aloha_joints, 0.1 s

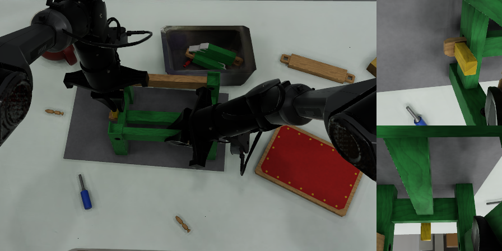R joints 31 143 -77 89 33 46, 336 57 88, 5 68 -73, -100 7 -1, 14. L joints -14 138 -94 -11 60 -6, 388 160 113, -17 -16 -97, -5 -98 17, 6. Camera -23 23 955, 40 1 -92, 2 -100 0
[-0.249, 2.401, -1.644, -0.184, 1.052, -0.106, 0.06, 0.533, 2.487, -1.337, 1.551, 0.571, 0.796, 0.14]

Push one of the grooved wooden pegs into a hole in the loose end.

[-0.249, 2.424, -1.644, -0.189, 1.018, -0.100, 0.00, 0.527, 2.495, -1.329, 1.546, 0.570, 0.795, 0.00]
